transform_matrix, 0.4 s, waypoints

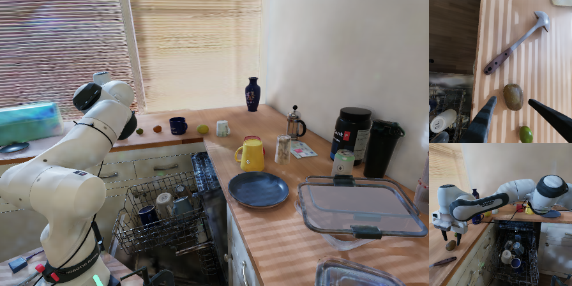R 578 600 59, 17 18 -97, 68 69 25, 74. Camera -174 -577 517, 76 50 -40, 53 -84 -4
matrix: -0.717 0.676 0.167 0.578 0.697 0.693 0.185 0.600 0.009 0.249 -0.969 0.059; gripper: 0.074

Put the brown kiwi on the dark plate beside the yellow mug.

matrix: -0.717 0.675 0.172 0.588 0.697 0.693 0.185 0.610 0.005 0.252 -0.968 0.030; gripper: 0.061
